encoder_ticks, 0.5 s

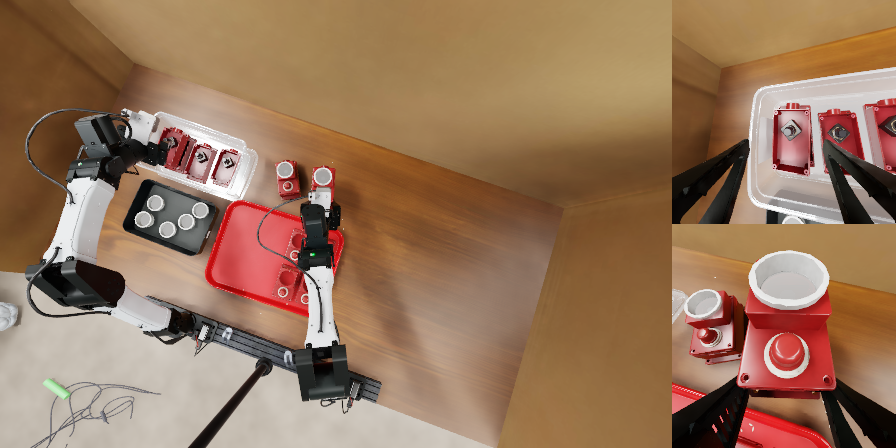R joints 25 116 79 -6 7 4, 497 -36 94, 68 20 -70, 29 -96 0, 67. L joints 27 118 101 -34 3 31, 501 481 162, 59 22 -78, 0 -96 -27, 78. Camera 365 -132 944, 10 4 -99, 34 -94 0
2328,3373,2944,1976,2127,2098,67,2354,3394,3203,1662,2082,2395,78

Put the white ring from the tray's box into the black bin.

2422,3256,2904,1930,2189,2158,26,2286,3306,3161,1571,2015,2281,78
